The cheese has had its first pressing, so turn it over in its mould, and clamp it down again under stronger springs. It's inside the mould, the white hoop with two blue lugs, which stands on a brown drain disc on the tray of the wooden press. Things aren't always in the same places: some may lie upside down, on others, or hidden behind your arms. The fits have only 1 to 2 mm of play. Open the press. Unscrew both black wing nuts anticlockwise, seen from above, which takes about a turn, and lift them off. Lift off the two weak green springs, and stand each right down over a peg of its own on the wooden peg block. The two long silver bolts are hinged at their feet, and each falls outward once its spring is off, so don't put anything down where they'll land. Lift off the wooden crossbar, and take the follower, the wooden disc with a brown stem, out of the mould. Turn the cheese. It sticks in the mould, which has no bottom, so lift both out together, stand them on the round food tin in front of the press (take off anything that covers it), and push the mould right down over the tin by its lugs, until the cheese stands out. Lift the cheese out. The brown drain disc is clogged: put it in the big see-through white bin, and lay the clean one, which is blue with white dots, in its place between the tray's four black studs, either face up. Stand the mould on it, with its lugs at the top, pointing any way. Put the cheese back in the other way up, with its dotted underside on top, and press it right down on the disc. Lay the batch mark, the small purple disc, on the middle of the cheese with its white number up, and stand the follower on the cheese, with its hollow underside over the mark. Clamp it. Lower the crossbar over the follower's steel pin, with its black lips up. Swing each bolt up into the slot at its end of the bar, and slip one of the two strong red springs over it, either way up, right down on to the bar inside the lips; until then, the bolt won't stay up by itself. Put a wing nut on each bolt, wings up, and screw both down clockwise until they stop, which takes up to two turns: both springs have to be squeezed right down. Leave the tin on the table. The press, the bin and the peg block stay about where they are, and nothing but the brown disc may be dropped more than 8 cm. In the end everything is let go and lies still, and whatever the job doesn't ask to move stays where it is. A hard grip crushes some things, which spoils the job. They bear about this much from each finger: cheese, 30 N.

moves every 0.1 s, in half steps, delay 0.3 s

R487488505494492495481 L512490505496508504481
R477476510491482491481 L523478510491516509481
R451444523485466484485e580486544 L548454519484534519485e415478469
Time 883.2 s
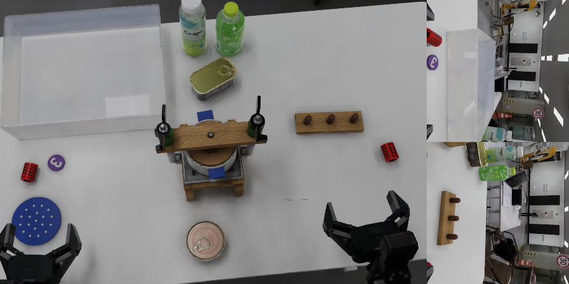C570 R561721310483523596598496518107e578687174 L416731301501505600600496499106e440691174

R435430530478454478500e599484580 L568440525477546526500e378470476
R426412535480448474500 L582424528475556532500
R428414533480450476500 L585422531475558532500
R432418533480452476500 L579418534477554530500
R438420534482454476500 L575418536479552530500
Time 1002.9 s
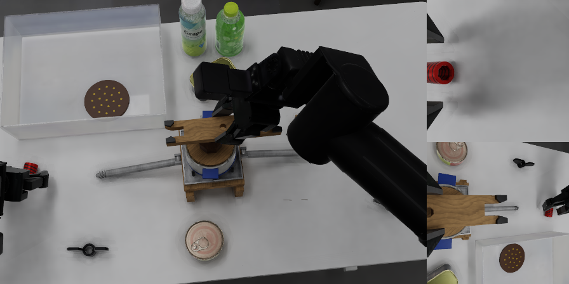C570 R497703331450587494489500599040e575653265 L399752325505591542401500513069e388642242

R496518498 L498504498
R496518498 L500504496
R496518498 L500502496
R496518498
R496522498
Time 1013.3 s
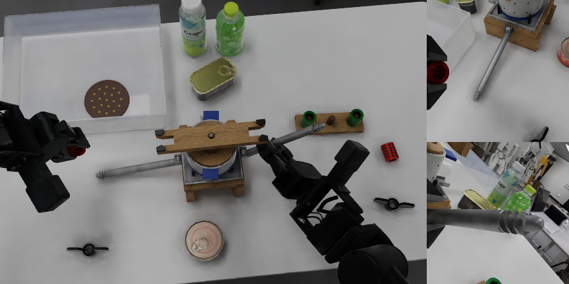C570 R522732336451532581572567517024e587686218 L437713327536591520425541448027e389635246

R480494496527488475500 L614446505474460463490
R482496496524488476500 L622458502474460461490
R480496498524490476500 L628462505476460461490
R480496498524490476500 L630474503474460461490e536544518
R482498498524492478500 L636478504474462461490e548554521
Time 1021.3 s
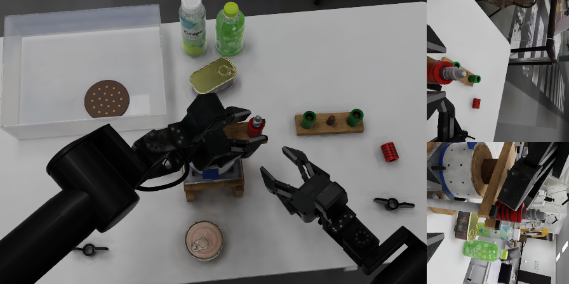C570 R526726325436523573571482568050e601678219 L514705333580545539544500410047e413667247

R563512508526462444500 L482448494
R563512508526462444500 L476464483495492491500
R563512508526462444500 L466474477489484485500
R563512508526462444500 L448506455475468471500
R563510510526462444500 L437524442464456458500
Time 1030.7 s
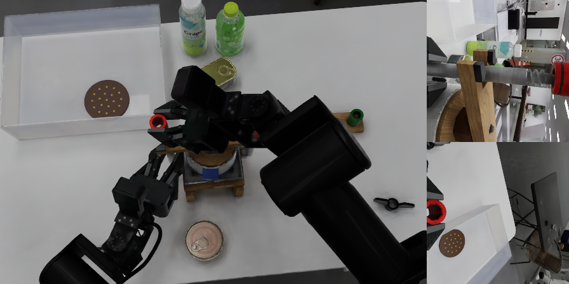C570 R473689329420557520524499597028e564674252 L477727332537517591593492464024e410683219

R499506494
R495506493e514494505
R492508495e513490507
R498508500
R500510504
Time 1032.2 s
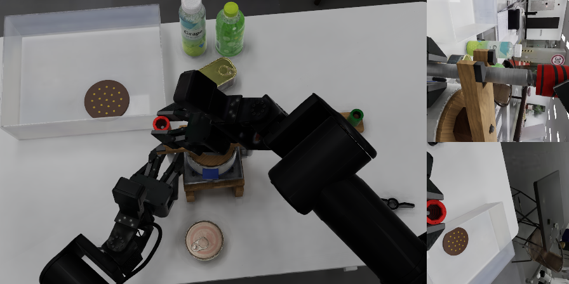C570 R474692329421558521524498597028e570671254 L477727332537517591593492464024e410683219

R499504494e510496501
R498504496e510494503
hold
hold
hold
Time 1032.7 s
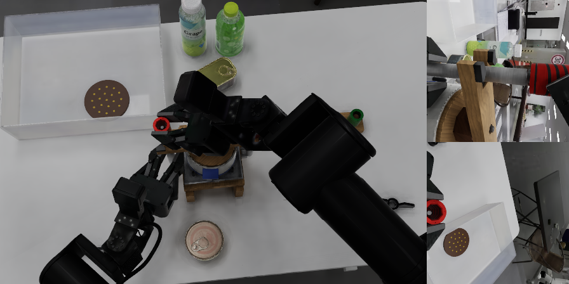C570 R474693329421558521524499597028e571671254 L477727332537517591593492464024e410683219

R500506498498500502490
R500514500
R502520500 L495498487
R504524500500500502490 L490496475
R506524501 L484496462
R512530501498500502490 L482496456
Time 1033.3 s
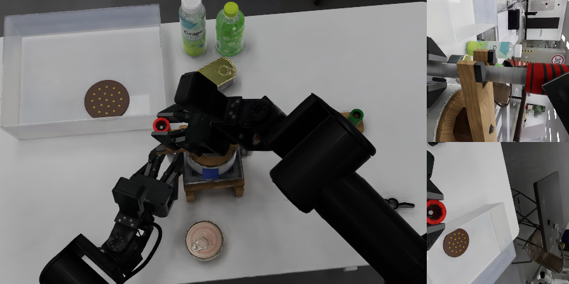C570 R474694329420557520524499597028e571671254 L477727331537516591593492464024e409683219

R508526501 L484498460
R506526501e512500497 L485500464
R504524500e512498499 L490500479
R504524500 L495502489
R504524500
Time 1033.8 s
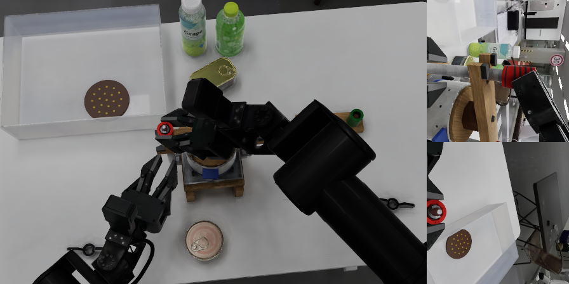C570 R474700329419555520524500597028e572672252 L474725323537516591593492464024e404681214

R504524500
R504518500 L498504500
R504512500 L498504500
R504508500
R504508500
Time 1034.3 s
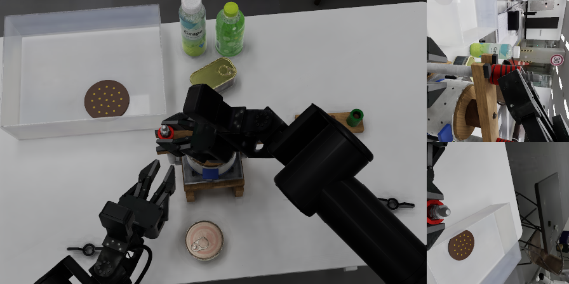C570 R474704329419555519523500597028e573672252 L473725321537516591593492463024e402680212

R504506500
R504506500
R504504500
R504504500
R504504500
R504504500
R504504500
R504504500
R504504500
R504504500
R504504500500500500521 L487504489495508508532
R504504500500500500521 L474508477488518515532
R506488499500500502516 L440514456481534528522
R506468497 L422516440476548538506
R514454497 L402520434472552543500
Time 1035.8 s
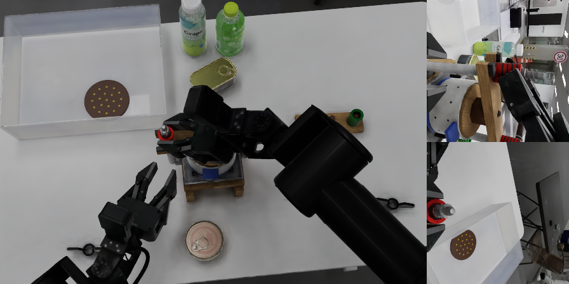C570 R475705329419556520524500597037e573672252 L472727319541520589591494460041e399677212

R519446496 L404518434472554543500
R516444498 L402516436471554545500
R516448498 L402516436473554546500
R521458492 L405514440474552542500
R527464489502500498500 L407516441474550542500
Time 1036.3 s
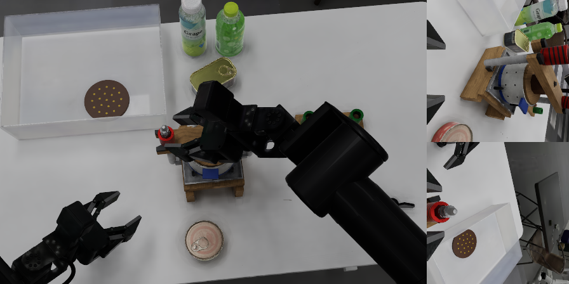C570 R480698328419556519524501597047e578671251 L451735299562561550560505420055e379654211

R558498462501498494500 L430510459481536532500
R583522438499496490500 L452504477488524521500
R603542434497498488500 L479502490495512510500
R598538439499498490500 L490500501
R605540456499498490500 L496498502
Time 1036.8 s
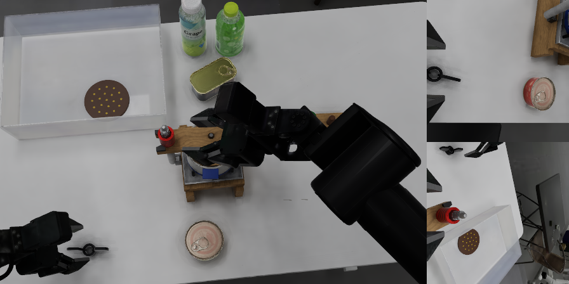C570 R489694323421559519523500597047e586669248 L434739286552584514525500403055e374643212

R608542467497496488500 L496498502
R614546483497498488500 L498498502
R615546491499498488500 L498498502
R621550498497498488500
R621550498497498488500
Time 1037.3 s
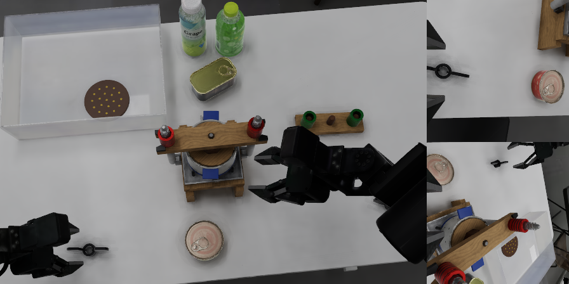C570 R517706311428568516521500598047e606666234 L432739285551586511522500402055e374643213

R621550498497500488500
R621550496497498488500
R621550498497498488500
R621552498497500488500
R619554496497498488500
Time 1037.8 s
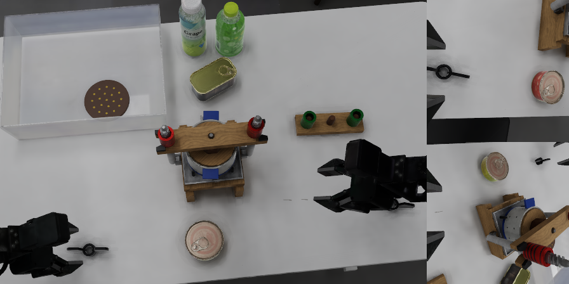C570 R550720310437576512519500598047e617658226 L432739285550586511522500402055e374643213

R619554494497498488500
R613550495497500488500
R607548497497500488500
R574532499499498492500
R546518501
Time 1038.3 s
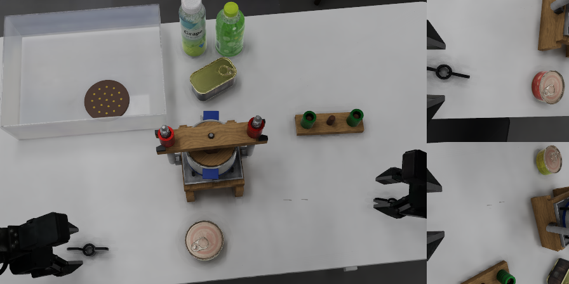C570 R577732309445583510518500598047e620655223 L432739285550586511522500402055e374643213

R516506502
hold
R492498503
R492498503
R496498502
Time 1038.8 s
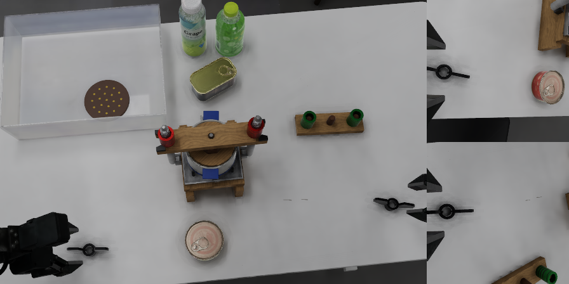C570 R592739308449586509518500598047e619655224 L432739285550586511522500402055e374643213

hold
hold
R492514501500500500509 L504516502
R486530503500500500509 L510532505
R482542502498500500506 L516544502
R486544503 L518548500
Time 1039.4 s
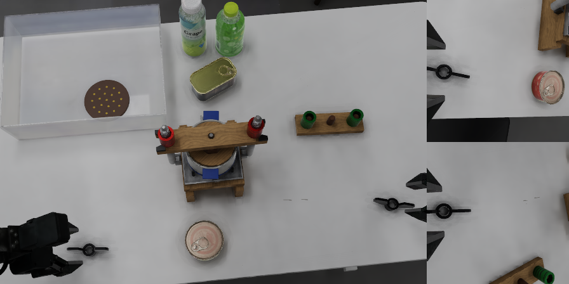C570 R591739308449585509517500599048e619656225 L431739285550586511522500402055e374643213

R485544505 L518546498
R488542503 L518544498
R492530503 L514534497
R496520502 L510524497
R498510502 L506512499
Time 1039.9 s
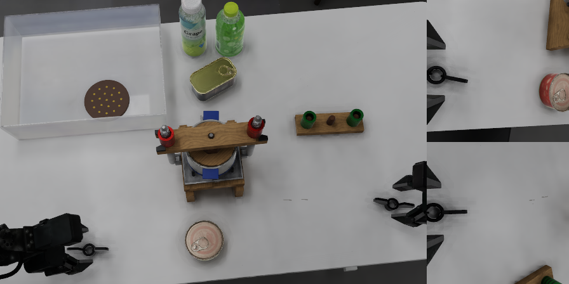C570 R587749309449586508516501599055e614661228 L434749286550586512522500402055e378649216

L504506496
L502502496
L502502496
L502502496
L502502496
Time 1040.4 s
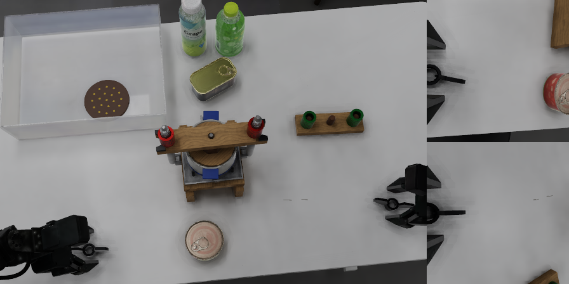C570 R586752309449586508517501599055e611663229 L436752286550586511522500402055e379652217

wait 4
R500500500500500500460 L500500500500502500460
R500500500500500500460 L500500500500502500460
R500500500500500500466 L500500502500500500466
R500500500500500500485 L500500502500500500485
R500500500500500500486 L500500502500500500486
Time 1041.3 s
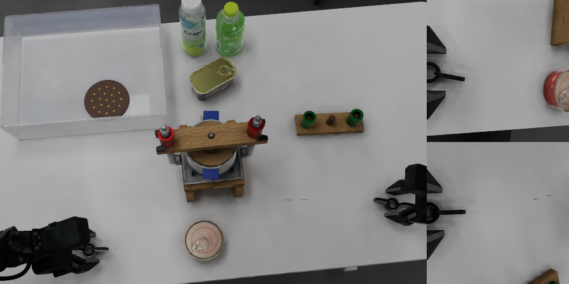C570 R586752309449586508517501599025e611663229 L436753286550586511521500402026e379653217

R500500500500500500486 L498500502500500500486
R500500500500500500486 L498500502500500500486
R500484500 L500484500
R500468500 L500468500
R491440505 L505438509
R481422508 L510420517500502500490
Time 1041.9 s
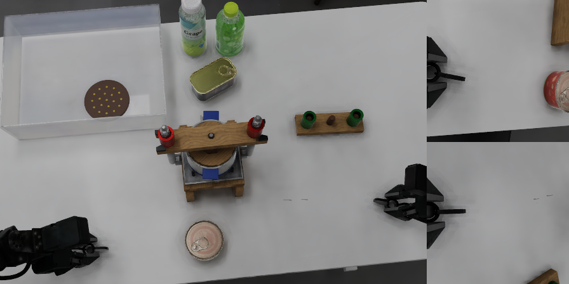C570 R586752309449586508517501599025e612663229 L436752286551586511521500402024e379652217

R450404519 L530398539502506500490
R427398525 L545390557504508500490
R402398534 L563388573504510498490
R396406538 L571396577504510498490
R388412539 L576398582504510498490
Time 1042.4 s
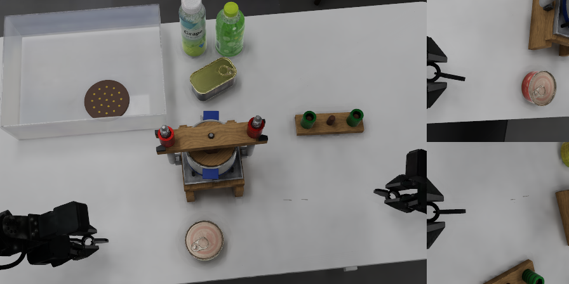C570 R578734312449586508518502598025e617657228 L441733291550586508518498402024e378647220

R388414537 L574398582504510498490
R390414537 L574398582504510498490e551508577
R390414537 L572398582504508500490e556502580
R390414537502496500490 L576398580504508498490
R390412537 L574398580504510498490
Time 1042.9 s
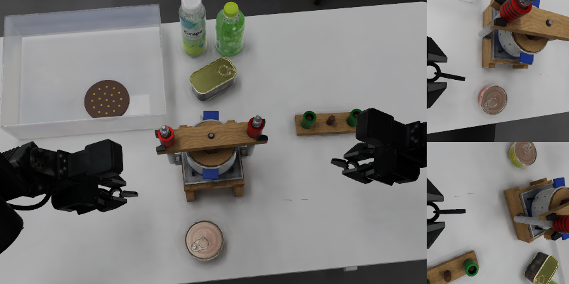C570 R555715320449586508518501598025e612656236 L456712307551586504510498401024e385646234

R390412537e429492571 L569426577504508498490
R392414535e423484571 L567454575504506500490
R398448532 L542482542
R408476533502498502490 L517492514
R450496519
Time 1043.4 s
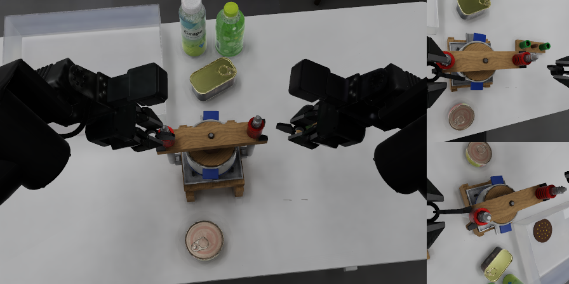C570 R525693329449586507516501599025e596655254 L475690327551586501503500400024e400644253

R485498507
R504498502
hold
hold
hold
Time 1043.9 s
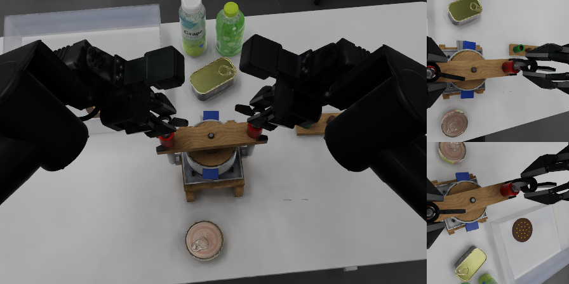C570 R513690333448585507515501599025e586653261 L478689329551586502502501400024e405643257

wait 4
R500506500 L498506498496500498490
R500512498 L494514495494500497490
R500516498 L496518498
R500516498 L500518500
R500516500 L502518500
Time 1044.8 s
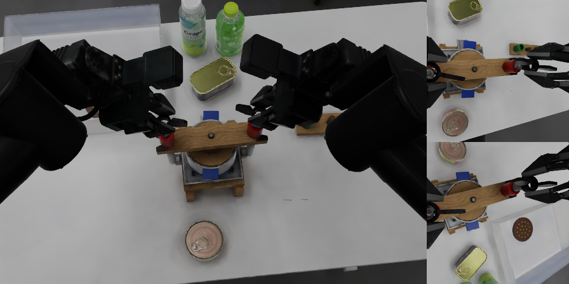C570 R513690334449585508515500599025e586654261 L477690329552585500502499400024e405643257

R502516500 L502518498
R500510500 L502512498
R500506500 L502506500
R500504500
R500504500
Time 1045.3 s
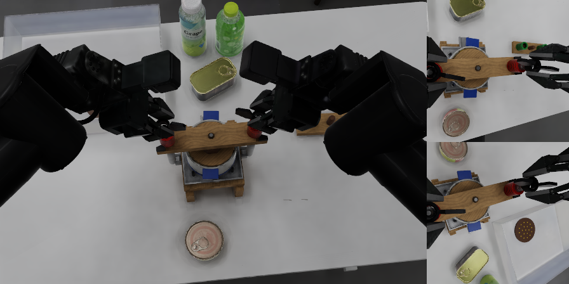C570 R513693333449585508515500599025e586655260 L477694329552585499502498400024e405644256

R498504500
R498504498
hold
hold
hold
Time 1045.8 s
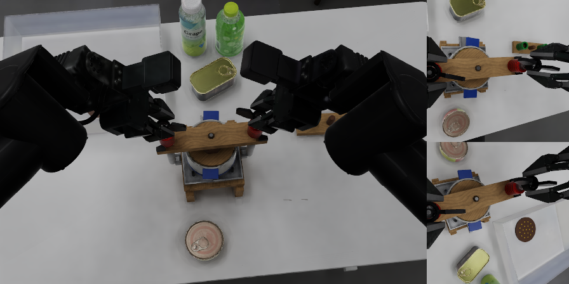C570 R514694334449585508516500599025e586655260 L477694329552585499502498400024e405645256

hold
R498500500500500500540 L500500500500500500540
R498500500500500500540 L500500500500500500540
R500500500500500500540 L500500500500500500540
R502500500500500500536 L500500500500500500537
R502500500500500500524 L500500500500500500524
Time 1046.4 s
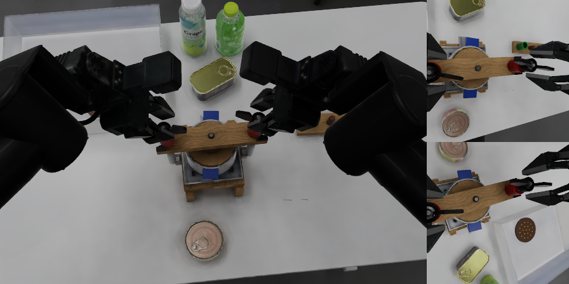C570 R513694333449585508515500599042e586655260 L477694329552585499502498400041e405645256

R502500500500500500513 L500500500500500500513
hold
hold
hold
hold
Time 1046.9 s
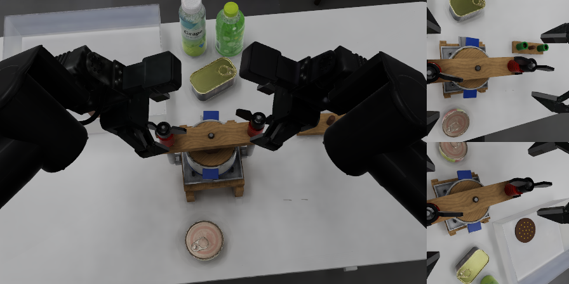C570 R513694333448585508515500599087e586655260 L477694329552585499502498400087e405645256

R507502491 L511502491
R514506483 L524506484
R522510478 L539510474
R525512474 L545510470502502500500
R525512472 L548510467
R525510472 L545512468
R520508464 L536510459
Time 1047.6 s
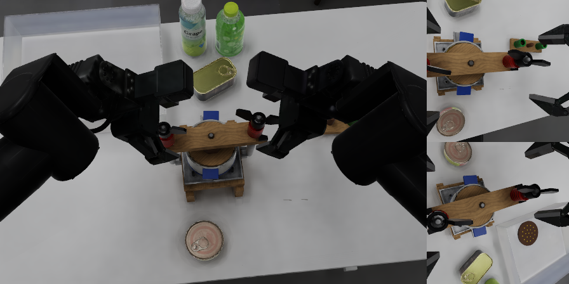C570 R517696329448585507515500599087e590657257 L483696325552585500502499400087e406646256

R515506453 L527506452
R495504449 L501504446
R481504452 L481504444
R458502458 L456504453
R441502464 L441504462
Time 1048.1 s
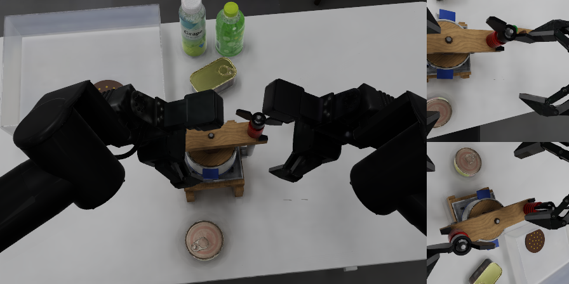C570 R521697320449585508515501599087e596660251 L491698316552585500501500400087e406649255

R415504489 L414504491
R398506512 L396504512
R422504540 L413504542
R452504558 L442504559
R489504569 L484502565
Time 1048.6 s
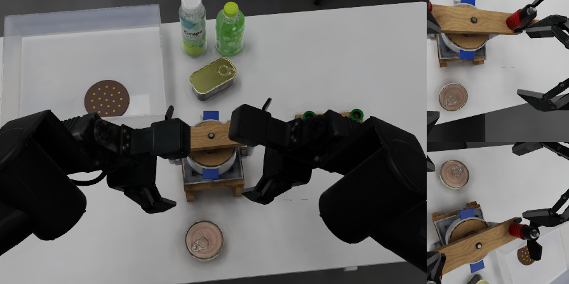C570 R507698313448585508515501599087e590663252 L477698308552585500500499400087e396649247

R506502565 L506502563
R533504554 L535500548e547512537
R548504541 L547498537e549514535
R580504522 L579498518
R602502508 L598500508
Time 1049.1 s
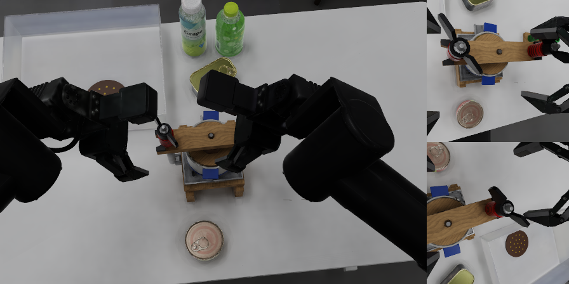C570 R500699327448585507515500599087e580660259 L469700322552586500502499400087e397648249

R591504477 L591500479
R565504450 L567500454
R526504436 L532502439
R506504440 L514502437
R483504450 L485504446
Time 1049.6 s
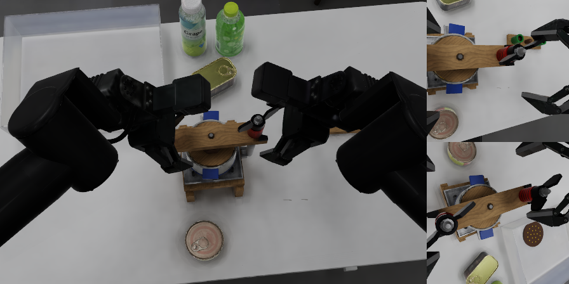C570 R519700327449585508515500599087e591659255 L487700323552586501502500400087e408651255

R474504463 L473504453
R466502475 L463504468
R464502480 L462504480
R465502484 L467502489
R467502487 L471502489
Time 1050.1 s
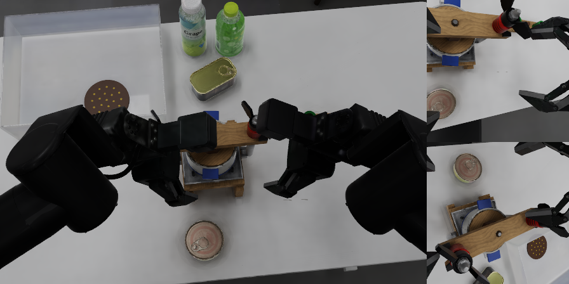C570 R518701315449585508516500599087e597662249 L488701310552585500501500400087e403654250

R471502491 L475502489
R473502493 L475502491
R484500496 L484500496
R492500497 L492500499
hold
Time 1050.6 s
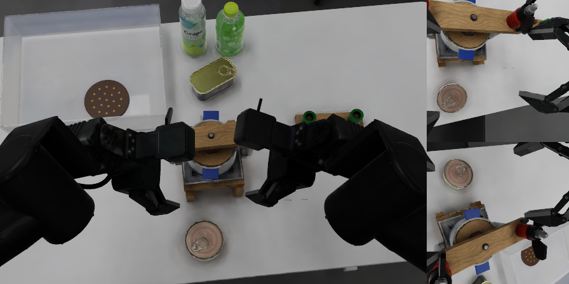C570 R510701312448585508516501599087e593664250 L480701307552585500501500400087e397653245

hold
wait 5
R504488498 L504490498
R508478497 L509480495
R508458499 L508456497
R508442503 L506440499
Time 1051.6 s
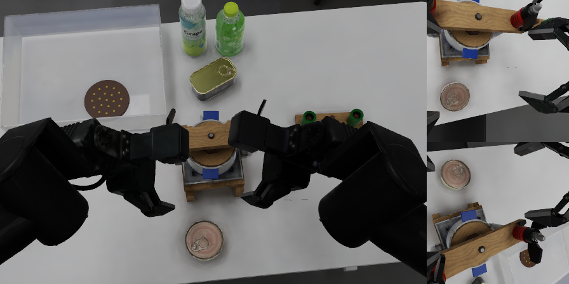C570 R510701311448585508515501599087e592663251 L479701307552586500502499400087e396652245

R532444505504510504500 L476444498505492494500
R560460504505518511500 L449458491505482488500
R590480501506526517500 L415480482504472484500
R605488498506532521500 L402492472504470480500
R613494497506534521500 L393498469502468480500
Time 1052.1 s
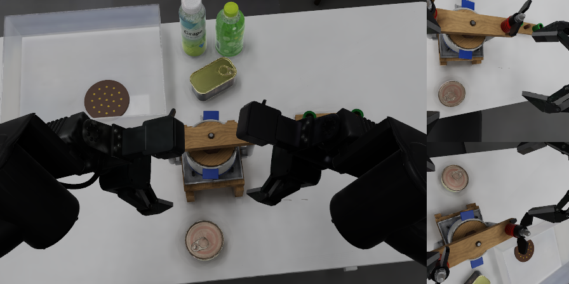C570 R515690311446583512520499598087e596662248 L476690305555583505507501400087e391649240

R613494497506534521500 L393500469502468480500
R589496497505526515500 L416502478501476486500
R564498498503518510500 L438508480499482492500e473474433
R532500499501508506500 L473506487498492496500e489492467
R514502499 L491508493
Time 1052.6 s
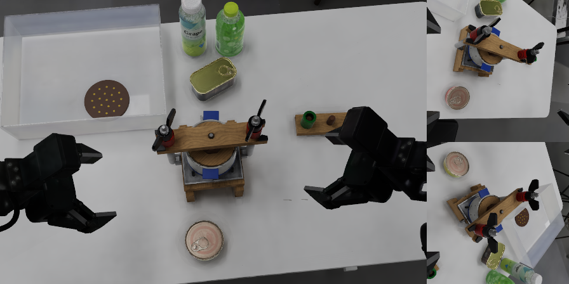C570 R537687311439573530543499590087e606669229 L455686301565572522531501405087e377647218

L502502498
hold
hold
hold
hold
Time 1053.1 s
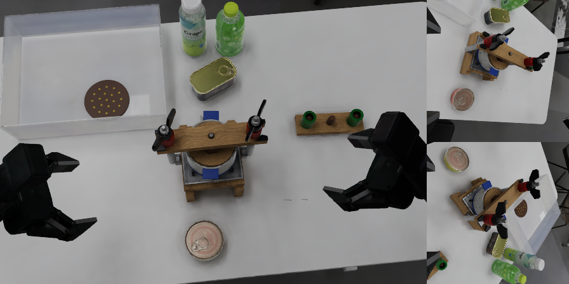C570 R543687310438571534548500588087e607671222 L449687299566571525536500407087e374644210

hold
hold
hold
hold
hold
hold
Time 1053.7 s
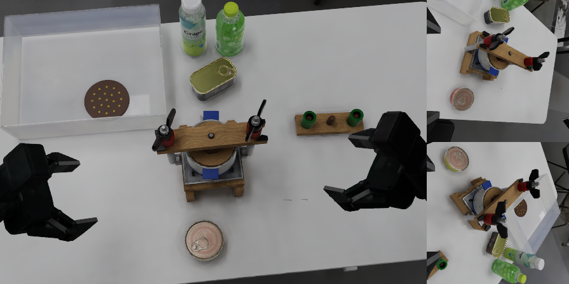C570 R543687311438570534548500588087e607671222 L449687299566571525536500407087e374644210

hold
hold
hold
hold
hold
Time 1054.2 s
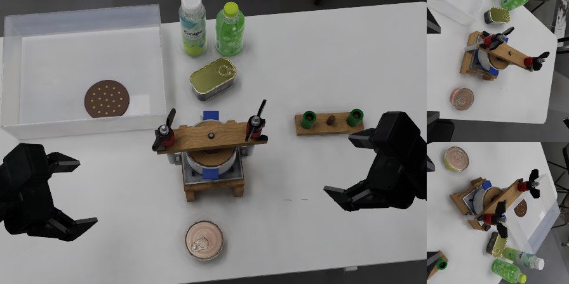C570 R543687311438570534548500588087e607671222 L449687299566571525536500407087e374644210

hold
hold
hold
hold
hold
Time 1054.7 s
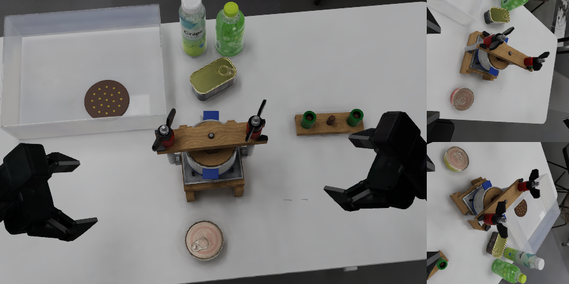C570 R543687311438570534548500588087e607671222 L449687299566571525536500407087e374644210

done
